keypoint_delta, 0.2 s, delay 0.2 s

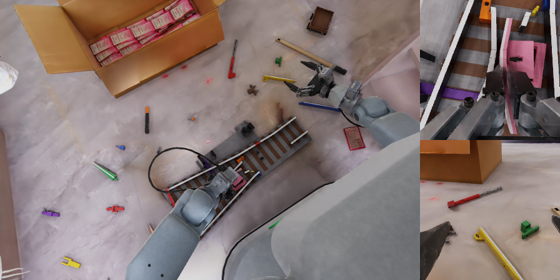R 294 987 506, -74 27 62, 64 1 76, 101. L 68 1041 132, 35 86 37, 73 0 -69, 6. Camera 1089, 0 97 25, 100 0 0

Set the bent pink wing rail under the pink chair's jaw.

L500516500496501504505501495
